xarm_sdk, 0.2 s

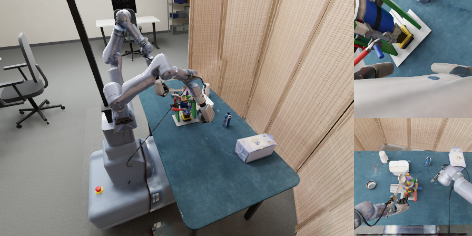R 486 -167 162, -5 71 -70, 64 -52 -56, 56, tips -11 100 121, -24 146 135, -28 82 82, -48 88 81, -64 89 70. L 331 102 243, 83 36 -44, -24 -49 -84, 19, tips -17 108 103, -2 127 134, 8 89 66, 27 85 67, 45 85 61. Camera 66 -923 873, 24 73 -65, 95 -32 -1
right.set_servo_cartesian([486.0, -166.7, 162.3, -141.3, -25.5, 32.1])
right.set_gripper_position(459)
right.move_thumb(-11.5, 100.1, 120.7)
right.move_index(-24.2, 146.1, 135.0)
right.move_middle(-28.0, 81.9, 82.0)
right.move_ring(-47.9, 87.6, 81.0)
right.move_little(-64.2, 89.4, 69.9)
left.set_servo_cartesian([331.5, 101.9, 243.4, -117.4, -18.5, -57.4])
left.set_gripper_position(162)
left.move_thumb(-17.1, 108.5, 103.3)
left.move_index(-2.1, 127.1, 133.9)
left.move_middle(8.2, 88.7, 66.4)
left.move_ring(27.2, 85.5, 67.2)
left.move_little(45.0, 84.7, 60.8)

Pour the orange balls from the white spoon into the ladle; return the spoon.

right.set_servo_cartesian([486.0, -166.5, 162.3, -141.3, -25.5, 32.1])
right.set_gripper_position(515)
right.move_thumb(-11.4, 100.5, 120.2)
right.move_index(-24.2, 145.5, 135.0)
left.set_servo_cartesian([337.9, 130.5, 255.8, -124.4, -24.0, -54.0])
left.set_gripper_position(0)
left.move_thumb(-17.0, 108.3, 103.6)
left.move_index(-2.1, 127.7, 134.0)
left.move_ring(27.2, 85.4, 67.3)
